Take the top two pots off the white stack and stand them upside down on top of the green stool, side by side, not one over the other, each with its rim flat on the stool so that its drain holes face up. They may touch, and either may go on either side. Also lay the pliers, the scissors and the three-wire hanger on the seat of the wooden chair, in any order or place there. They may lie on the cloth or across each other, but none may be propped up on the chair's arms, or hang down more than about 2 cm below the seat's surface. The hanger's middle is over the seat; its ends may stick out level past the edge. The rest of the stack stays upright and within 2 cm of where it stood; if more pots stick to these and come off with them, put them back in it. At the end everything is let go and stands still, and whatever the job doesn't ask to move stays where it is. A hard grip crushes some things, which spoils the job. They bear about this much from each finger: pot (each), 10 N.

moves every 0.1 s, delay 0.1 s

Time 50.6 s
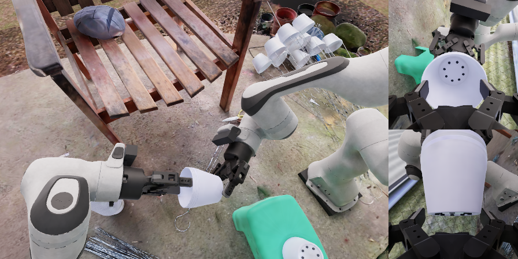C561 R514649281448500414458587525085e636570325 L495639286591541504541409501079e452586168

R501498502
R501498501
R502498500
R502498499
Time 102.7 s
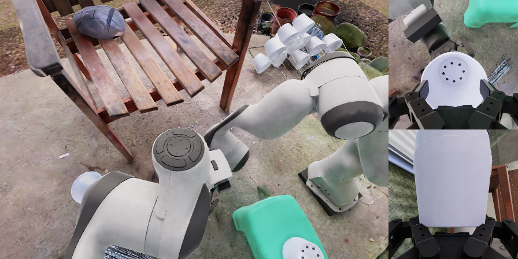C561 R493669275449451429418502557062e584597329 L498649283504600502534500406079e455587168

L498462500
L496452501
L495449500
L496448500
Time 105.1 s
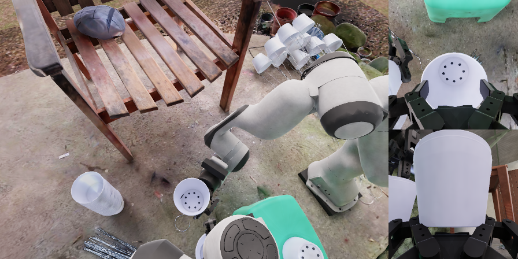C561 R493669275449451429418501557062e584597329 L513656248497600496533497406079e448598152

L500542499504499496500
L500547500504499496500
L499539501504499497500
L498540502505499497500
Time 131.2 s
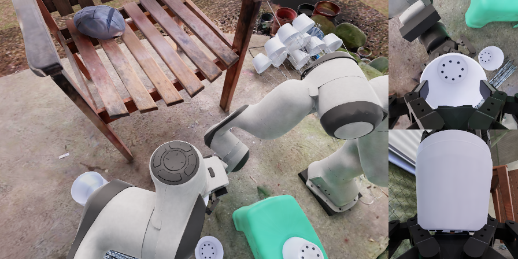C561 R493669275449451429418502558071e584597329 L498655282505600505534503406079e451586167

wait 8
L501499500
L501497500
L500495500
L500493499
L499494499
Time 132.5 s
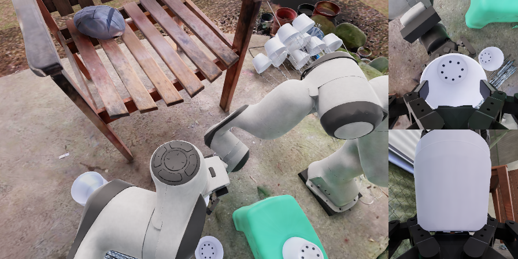C561 R493669275449451429418502558071e584597329 L498654282506600505534503406079e451586167

L498496499
L497497498
L497498498
L497498498
L497498498
L497498498
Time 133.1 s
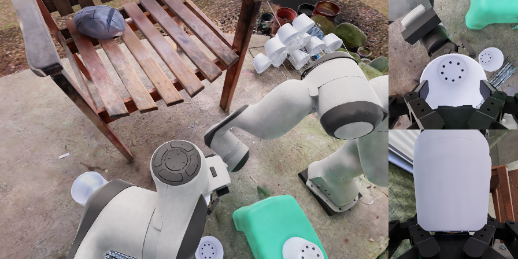C561 R493669275449451429418502558071e584597329 L498653282506600505534503406079e451586167

L498498499
L498498499
hold
hold
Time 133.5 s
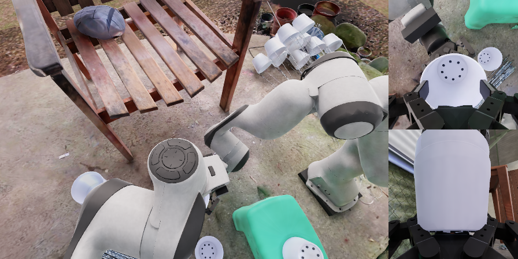C561 R493669275449451429418502558071e584597329 L498653282506600504534502406079e451586167

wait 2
L500500500
L501500501500500501500
L502500502498500503500
L504499504497500504500
L506500506496500504500
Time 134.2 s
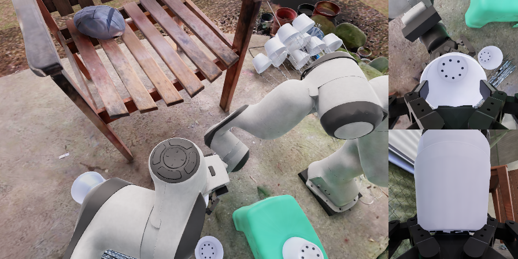C561 R493669275449451429418502558071e584597329 L497652282504600504534503406079e451586168

L508501508495500504500
L508502509494500503500
L507503508495500502500
L506503507496500501500
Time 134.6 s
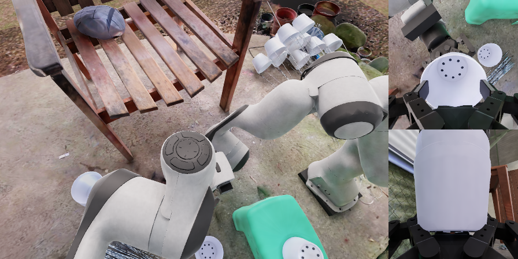C561 R493669275449451429418502558071e584597329 L498652283500600501534501406079e452584171

L505503505497500501500
L504503503
L504503502
L504503502
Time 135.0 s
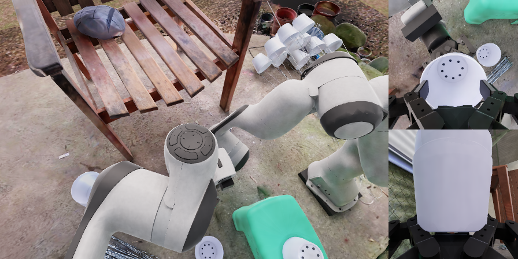C561 R493669275449451429418502558071e584597329 L499652284500600499534499406079e453583173

L503503502
L502502502
L501501502
hold
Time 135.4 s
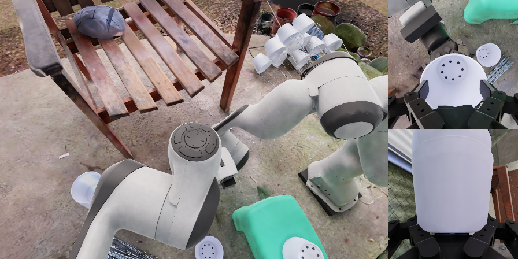C561 R493669275449451429418502558071e584597329 L499652284499600499534499406079e453582174

hold
hold
hold
hold
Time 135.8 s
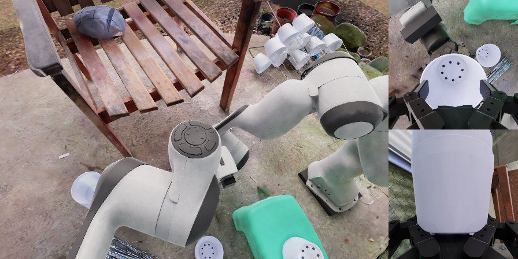C561 R493669275449451429418502558071e584597329 L500652284499600498534498406079e453582175

R500500500500500500493
R500500500500500500493
R500500500500500500493
hold
hold
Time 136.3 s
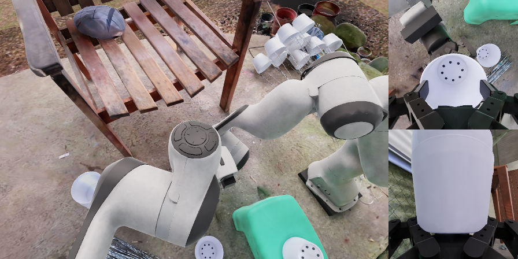C561 R493669275449451429418502558064e584597329 L500652284499600498534498406079e453582175

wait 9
L500497499
L500494499
L500485499
L499478499
L498472500
L498469500
L498474500
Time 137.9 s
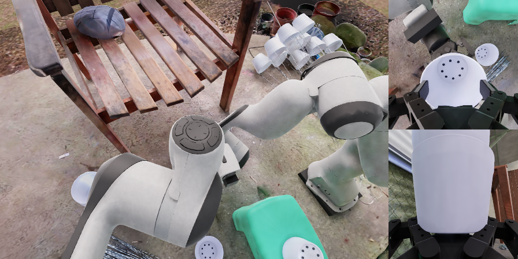C561 R493669275449451429418502558064e584597329 L500647284499600498534499406079e453582175

L498480500
L498488499
L498494499
L498497500
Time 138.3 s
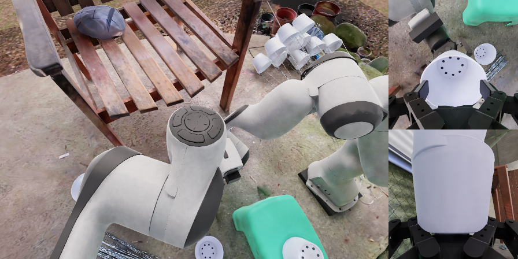C561 R493669275449451429418502558064e584597329 L500641284499600498534499406079e453582175

L498498500
L498498500
L498498500
L498499500
hold
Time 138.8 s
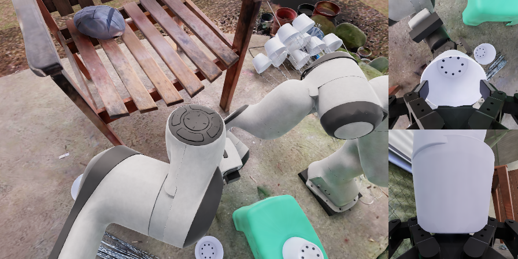C561 R493669275449451429418502558064e584597329 L500641284499600498535498406079e452582175

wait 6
L500503500
L500504500
L500509500
L500514500
L500520500
L502524501
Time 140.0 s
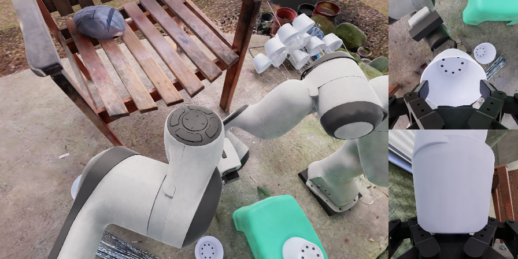C561 R493669275449451429418502558064e584597329 L499642284499600497535498406079e453582175

L503525502
L504524503
L505520503502501498500
L506518503502501497500
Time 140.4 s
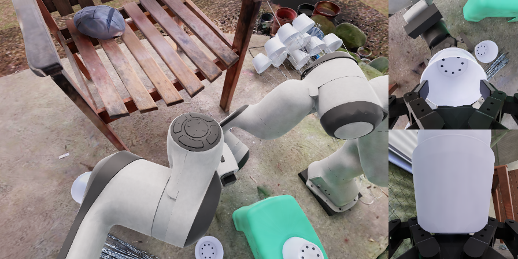C561 R493669275449451429418502558064e584597329 L498647284497600497535498406079e453582175

L507516503502501497500
L508516502501502497500
L508514501501502496500
L509513501501502496500
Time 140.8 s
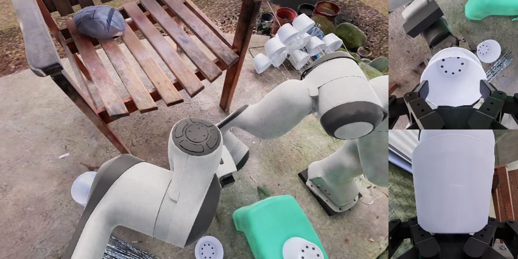C561 R493669275449451429418502558064e584597329 L497650284496600497535499406079e453582175

L509513502501501496500
L510511501501501496500
L510510501501501496500
L510508501501501495500
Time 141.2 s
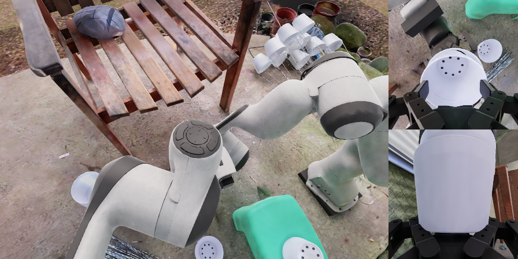C561 R493669275449451429418502558064e584597329 L497652284496600498535499406079e453582175

L510507501501501495500
L510507501501501495500
L509507501501501495500
L507506501501501497500
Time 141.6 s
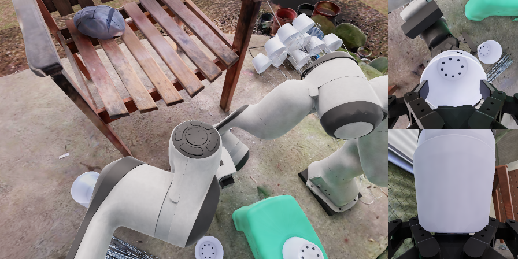C561 R493669275449451429418502558064e584597329 L498652284498600498535499406079e453582175

L505505500
L503502499
L502500499
hold
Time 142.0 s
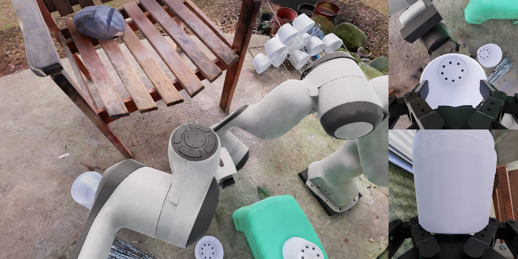C561 R493669275449451429418502558064e584597329 L499654284499600499534499406079e453582174

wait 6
L499497500
L499495500
L499489500
L499483499
L499476499
L499470498
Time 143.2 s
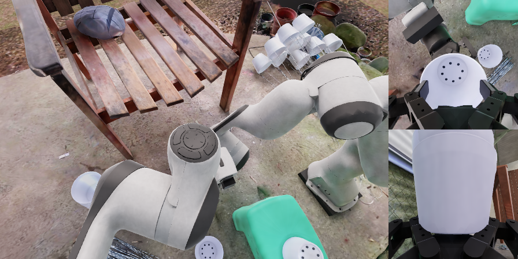C561 R493669275449451429418502557064e584597329 L500652285500600500534500406079e453583174

L498470497
L497472497
L496478498498501502500
L494483498498500503500
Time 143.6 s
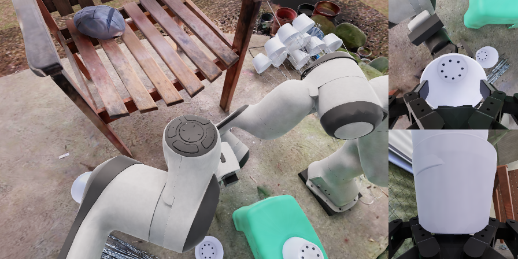C561 R493669275449451429418501557064e584597329 L501644284502600501534500406079e453583173

L494489499497500503500
L493492499497500503500
L493494500498500504500
L493495500498500504500
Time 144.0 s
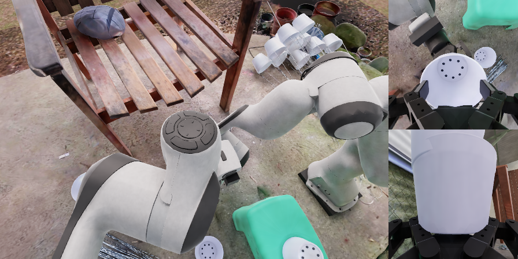C561 R493669275449451429418501557064e584597329 L501642284503600500534499406079e453583173

L493495500498500504500
L493495500498500504500
L493496501498500503500
L495497502
